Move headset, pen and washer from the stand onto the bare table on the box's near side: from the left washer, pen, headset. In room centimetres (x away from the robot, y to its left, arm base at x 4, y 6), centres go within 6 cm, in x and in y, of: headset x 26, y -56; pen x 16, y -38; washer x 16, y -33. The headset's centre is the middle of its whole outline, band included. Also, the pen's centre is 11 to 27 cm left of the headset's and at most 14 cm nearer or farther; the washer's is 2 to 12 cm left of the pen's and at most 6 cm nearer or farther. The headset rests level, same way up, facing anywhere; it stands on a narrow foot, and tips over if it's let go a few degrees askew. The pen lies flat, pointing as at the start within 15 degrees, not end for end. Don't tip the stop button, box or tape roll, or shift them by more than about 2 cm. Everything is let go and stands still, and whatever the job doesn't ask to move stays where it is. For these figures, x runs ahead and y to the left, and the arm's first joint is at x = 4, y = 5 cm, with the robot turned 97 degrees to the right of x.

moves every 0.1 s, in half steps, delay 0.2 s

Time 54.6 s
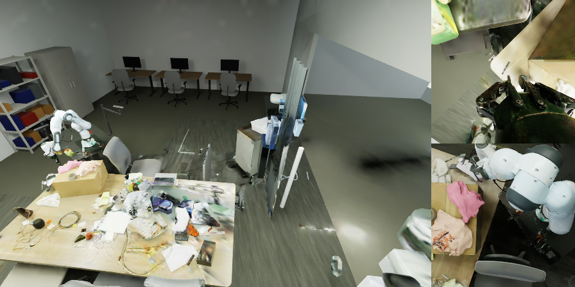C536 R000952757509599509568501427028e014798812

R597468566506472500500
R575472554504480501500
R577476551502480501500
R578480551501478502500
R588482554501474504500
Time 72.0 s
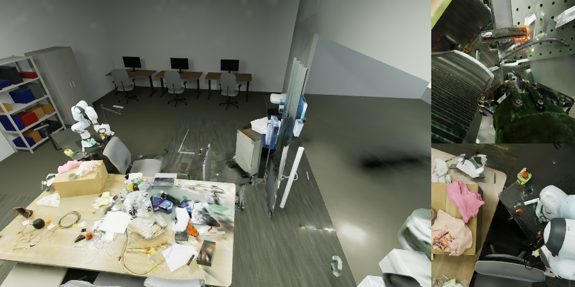C536 R089955876493600497437498577019e051789853

R498458434484524500490
R492458434484526500490
R489454430484530500490
R486448427484534500490
R484442421482540501490
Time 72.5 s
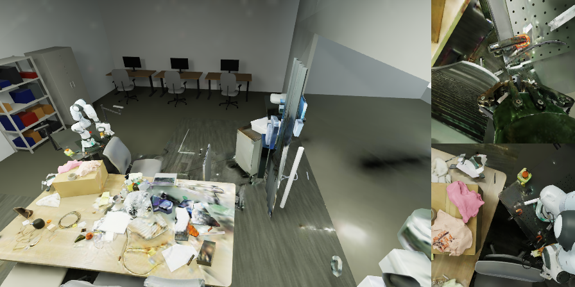C536 R090950869489599492449501586019e043785859

R483436417482546501490
R481436416482550501490
R479436417482552501490
R475442418482554501490
R471446417482556503490
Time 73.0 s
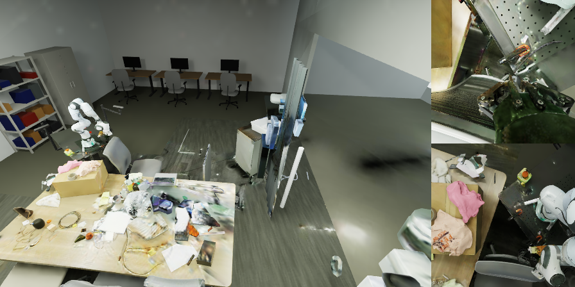C536 R088943858484598490473505596019e032783864

R465454412484554502490
R459458405484552502490
R452466401486550502490
R444472397487548504490
R445478405488542503490
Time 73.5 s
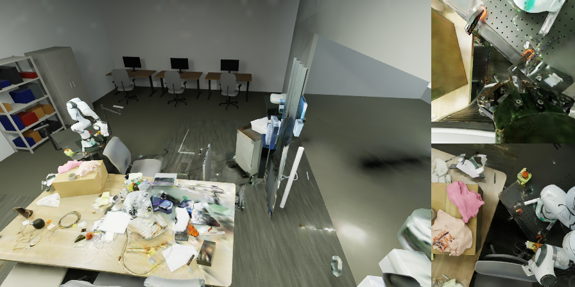C536 R084936844478597491505511599019e024782867

R440484405488540503490
R438488403487540504490
R433492400487540504490
R433494400487540506490
R433494400487542506490
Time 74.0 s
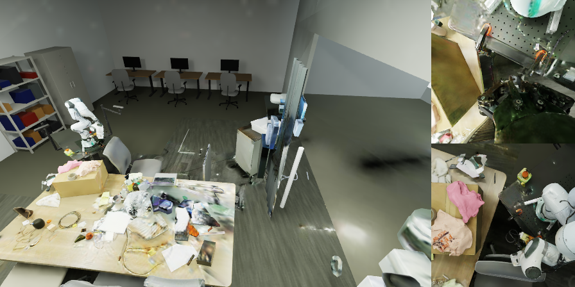C536 R077935831476597494526513596019e022782867

R435496402487542506490
R434500404489542505490
R436502406489542505490
R443504406491540505490
R443506406490542503490
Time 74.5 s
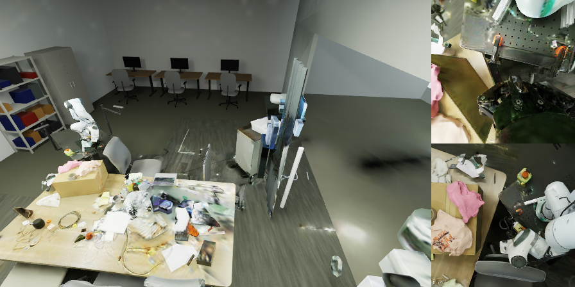C536 R065936815472596496547517586019e023782864

R443506406490542503490
R442506410490540503490
R437506414491542505490
R433508415491542505490
R432508419493540504490
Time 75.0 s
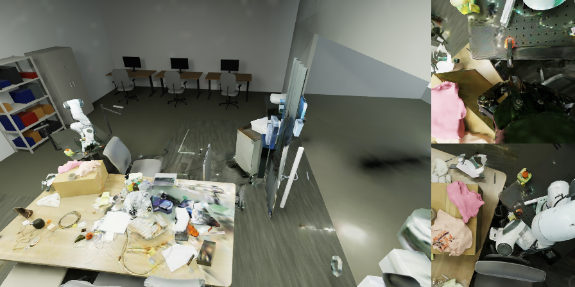C536 R053937799470595501567521571019e026782856

R427508423494540502490
R423508426496540501490
R419506427496540501490
R414506430496540501490
R409506434496540501490
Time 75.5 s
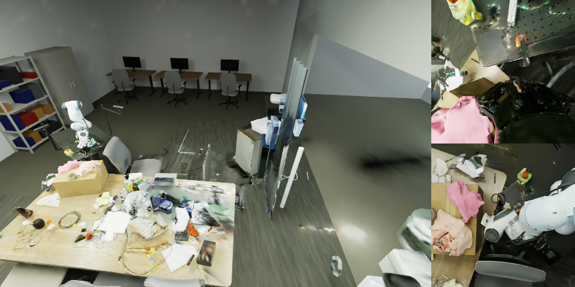C536 R041939788471595507582521553019e026783848

R406508437496538501490
R428506451496528501490
R427504454498526501490
R421504456498528501490
R410502452498532499490
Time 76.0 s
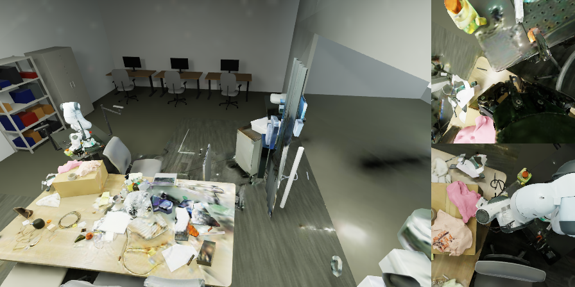C536 R027940780475596514592520535019e023784841

R425502461499526498490
R423502463499526498490
R421504462499528498490
R412504460499530498490
R426502467499524498490
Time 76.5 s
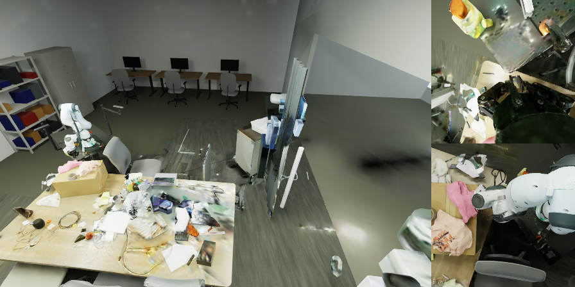C536 R013942775478596518597519518019e021786835

R422508466501526498490
R420514466501530498490
R411518463501534498490
R405530466503538497490
R404542469503540497490
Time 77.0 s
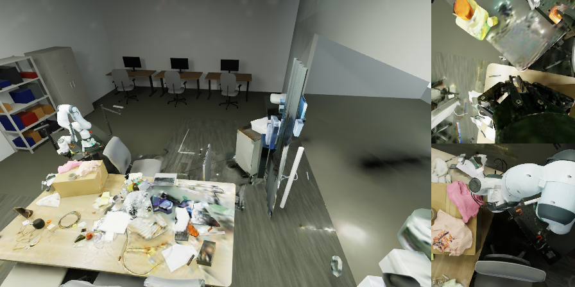C536 R000944770484596522599516501019e018788828

R420542473503536497490
R431556478503536497490
R441568481503540497490
R452564484501534498490
R459574488501534498490
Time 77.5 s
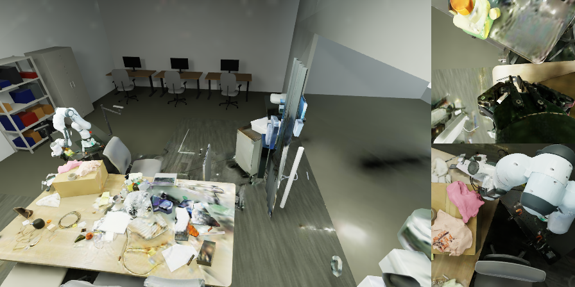C536 R000952768492596527596514478019e013795817

R467582493501536498490
R474586497501536498490
R479592498501536498490
R483596499501538498490
R487598497499540498490
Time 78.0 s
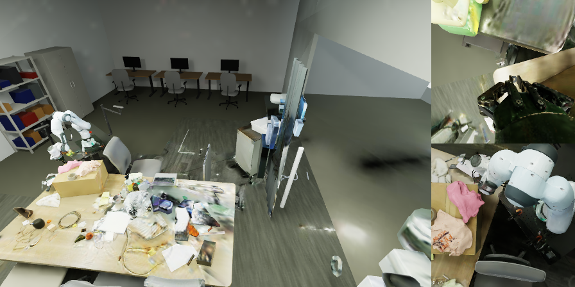C536 R000965769499596529591513461019e009803806

R490574493499532498490
R491574490499526498490
R492572488500522500490
R494572487498520501490
R496556487498516501490
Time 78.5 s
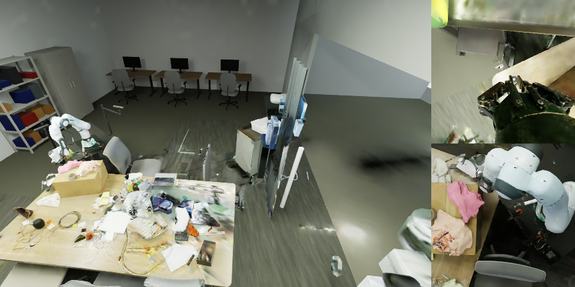C536 R000981771506595530584512447019e004815796

R498550486498514501490
R498542484498510499490
R497536482498510499490
R498532484498508499490
R496526485498508499490
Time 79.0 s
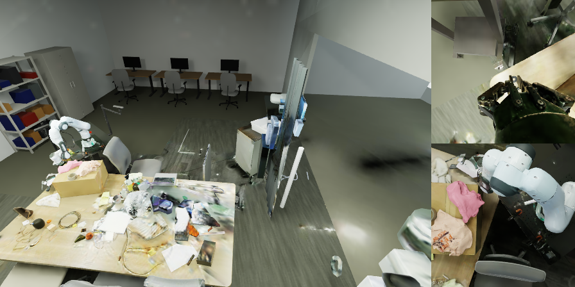C536 R000992772507595530581512443019e001823791

R498522484498508501490
R498518484498508501490
R500518485496508499490
R500518485496508499490
R500514485498508499490e493512496
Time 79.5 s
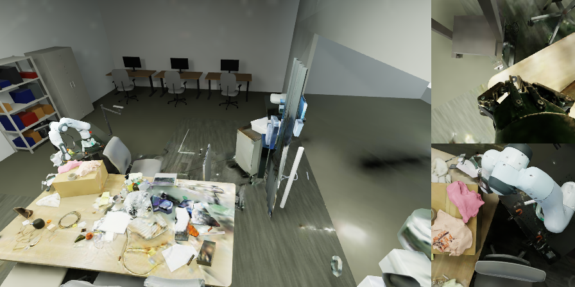C536 R000997771507595531581512443019e000828789

R498506486498508499490e493508498
R498502486498506499490
R498498486
R499496488
R499494488
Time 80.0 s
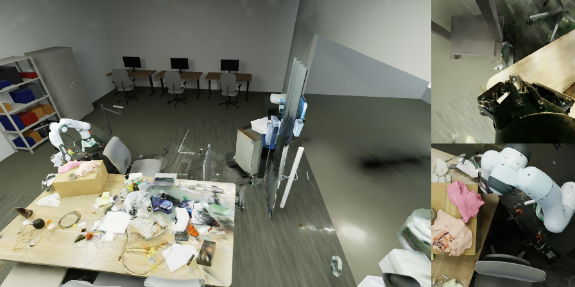C536 R000999771508595530580512441019e000831788

R499494488
R499494490
R499494490
R499494490
R499494490
R499494490
R499494490
R500494494
R501496498
R502496499
R502496499
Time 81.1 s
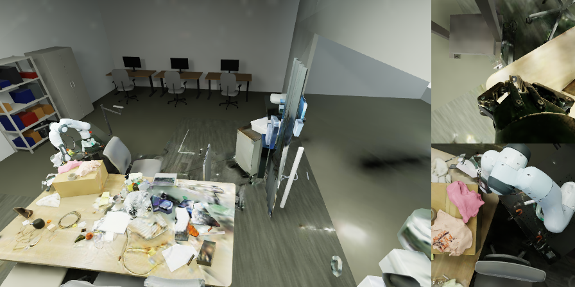C536 R000999770508595529579512440019e000831788

R502496499
R502496499
R502496499
R502496499
R500496500
R501496502
R501496502
R501496502
R502496501
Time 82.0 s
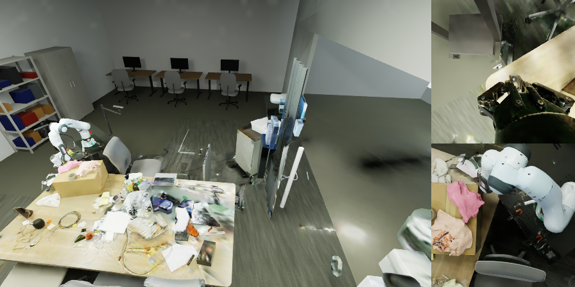C536 R000999769508595529579511440019e000831788

R502496501
R502502501
R502508501
R503512503
R503518503
R503524503
R501524504
R499522502
R498522501
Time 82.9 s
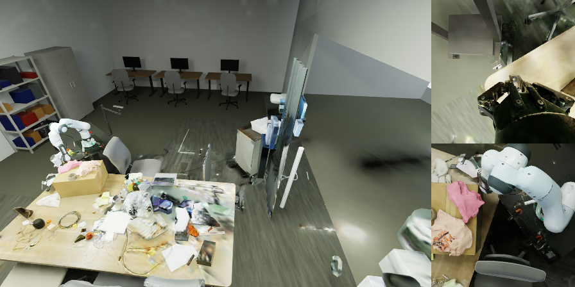C536 R000999770509595529579511440019e000831788

R498520499
R498520499
R497518497
R497516497
R497516497
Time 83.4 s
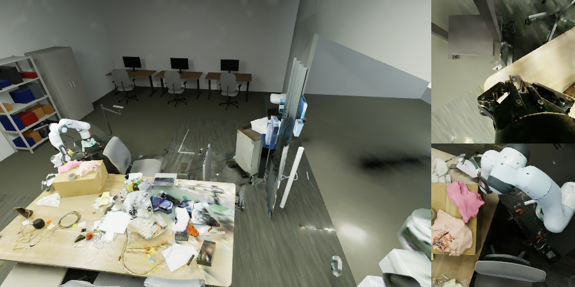C536 R000999770509595530579511440019e000833787

R498516499
R498516499
R498516499
R498516499
R498516499
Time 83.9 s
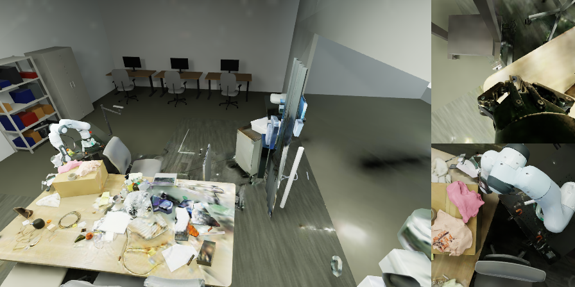C536 R000999770509595530579511440019e000834787

R497516497
R497516497
R497516497
R497516497
R500500500500500500490
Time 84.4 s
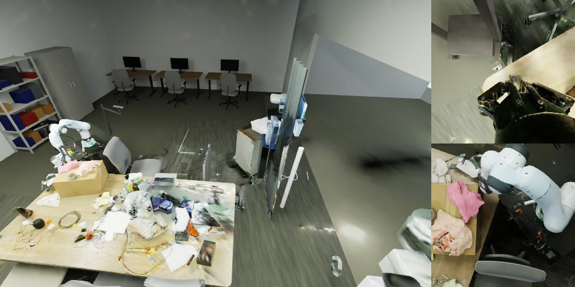C536 R000999770509595530579511440019e000834786

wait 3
R500500500500500500514
R500500500500500500510
R500500500500500500510
hold
hold
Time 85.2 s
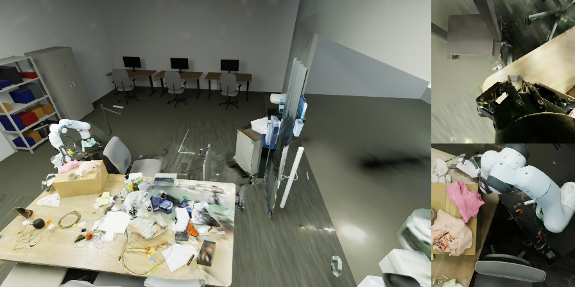C536 R000999770509595530579511440027e000834786

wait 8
R499486496
R496470493
R494442487
R493418483
R495388489
R497366497
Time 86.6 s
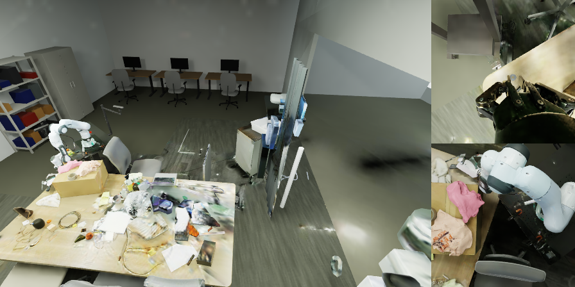C536 R000999767510595529579510440028e000831788

R502356508
R507354517
R508368521
R509382525
R507406525
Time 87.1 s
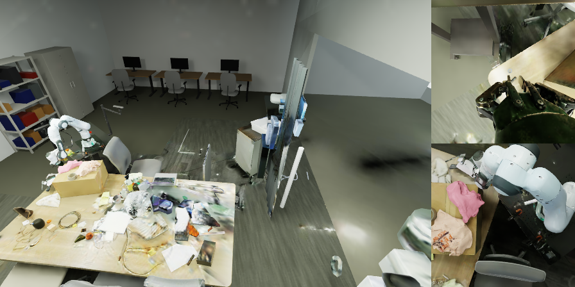C536 R000979764511595529579509439028e002817796

R506426523
R504450522
R503470520504500505500
R500482516504500505500
R500488515504500505500
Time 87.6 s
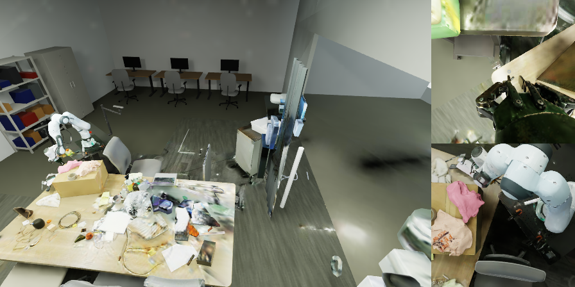C536 R000968765512595528580508440028e004807803

R499488513504500505500
R499488513504500505500
R499488513504500505500
R499488513504500505500
R499488511504500505500
R500488508502502506500
R502490506
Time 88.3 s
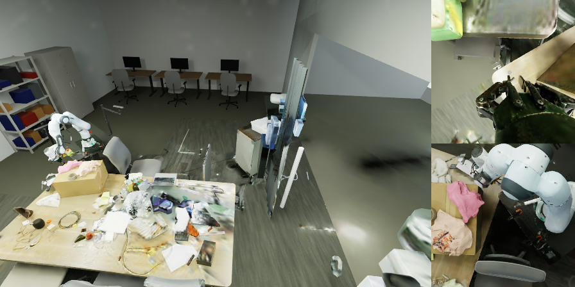C536 R000968766511595529580509441028e005806803

R499492504
R499494504
R499494502
R499494502
R499494502
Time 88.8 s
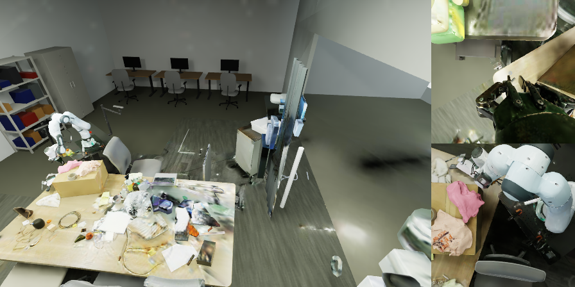C536 R000967767510595530580510440028e006806804

R499494502
R498496501
R500496500
hold
hold
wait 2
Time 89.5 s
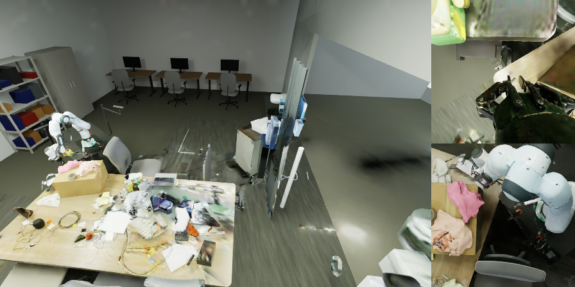C536 R000966767510595530579511440028e006805804

hold
hold
hold
hold
hold
hold
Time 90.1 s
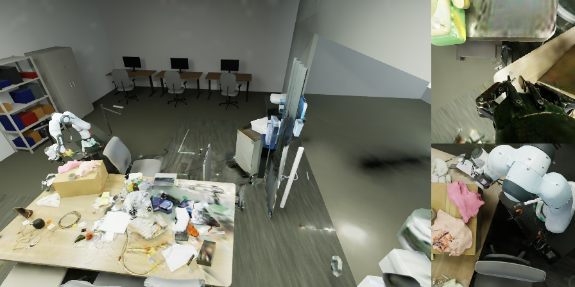C536 R000966767510595530579511440028e006805804

hold
hold
hold
hold
hold
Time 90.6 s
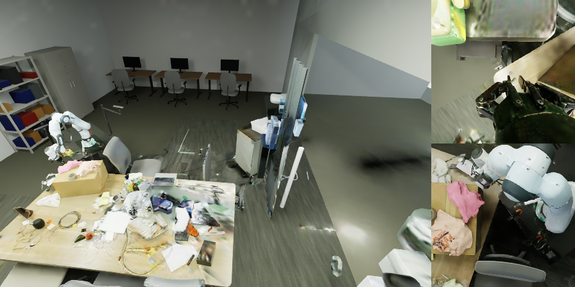C536 R000966767510595530579511440028e006805804

done
